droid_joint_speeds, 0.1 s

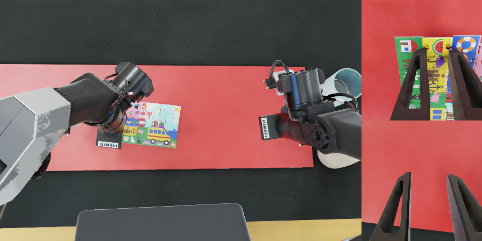R joints 13 98 -42 9 -5 3, 293 -275 83, 25 3 -97, 15 -99 1, 30. L joints -42 132 -86 35 7 -123, 299 67 23, 1 -2 -100, 99 -14 2, 18. Camera 150 -3 852, 19 -9 -98, -4 -100 8

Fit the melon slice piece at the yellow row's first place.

[0.00, 0.00, 0.00, 0.00, 0.00, 0.00, 0.69, 0.00, 0.00, -0.02, 0.03, 0.00, 0.00, 0.83]
